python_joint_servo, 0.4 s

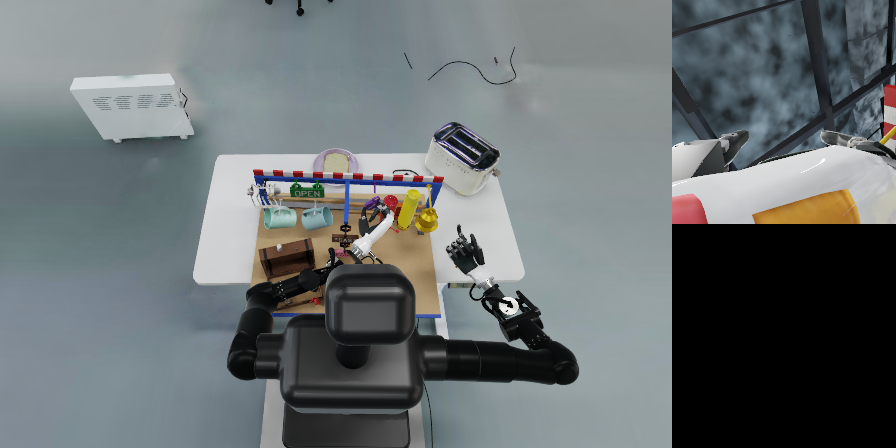R joints 0 -67 52 91 59 47 -11, 392 -349 319, 52 14 84, 79 29 -54, 60, tips -46 107 190, -50 190 198, -51 123 149, -71 125 142, -93 128 136. L joints -49 -4 -29 -84 -120 -24 -1, 491 -68 292, 96 21 -18, 26 -90 35, 40, tips -1 131 172, 4 194 184, 17 140 131, 32 150 122, 53 158 115. Camera -172 33 1299, 51 1 -86, 3 -100 0
right.servo_j([0.005, -1.168, 0.905, 1.583, 1.027, 0.822, -0.188])
right.gripper.move(0.060)
right.move_thumb(-0.046, 0.107, 0.190)
right.move_index(-0.050, 0.190, 0.198)
right.move_middle(-0.051, 0.123, 0.149)
right.move_ring(-0.071, 0.125, 0.142)
right.move_little(-0.093, 0.128, 0.136)
left.servo_j([-0.858, -0.076, -0.512, -1.474, -2.094, -0.418, -0.009])
left.gripper.move(0.040)
left.move_thumb(-0.001, 0.131, 0.172)
left.move_index(0.004, 0.194, 0.184)
left.move_middle(0.017, 0.140, 0.131)
left.move_ring(0.032, 0.150, 0.122)
left.move_little(0.053, 0.158, 0.115)

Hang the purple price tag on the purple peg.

right.gripper.move(0.066)
right.move_thumb(-0.046, 0.107, 0.189)
left.servo_j([-0.864, -0.095, -0.529, -1.432, -2.132, -0.411, -0.007])
left.gripper.move(0.000)
